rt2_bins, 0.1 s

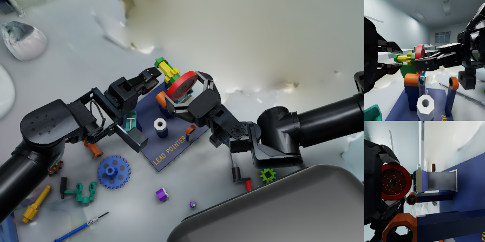R 431 -55 183, 91 33 -23, -34 94 3, 96. L 468 3 200, 36 -88 -31, -10 29 -95, 30. Camera 164 42 907, 23 -9 -97, -36 -93 0

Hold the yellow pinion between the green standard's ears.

0 130 128 129 128 128 128 87 128 128 128 128 128 128 183
